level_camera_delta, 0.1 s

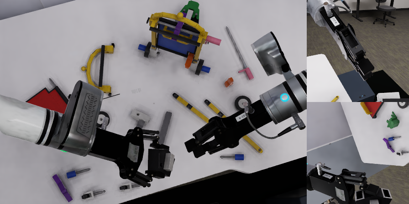R 78 675 97, -82 40 -40, 50 84 -20, 26. L 7 697 77, 84 50 -19, -16 -10 -98, 46. Camera 978, 0 97 26, 100 0 0

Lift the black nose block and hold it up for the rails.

R485499495504497505501 L500500500500500500456
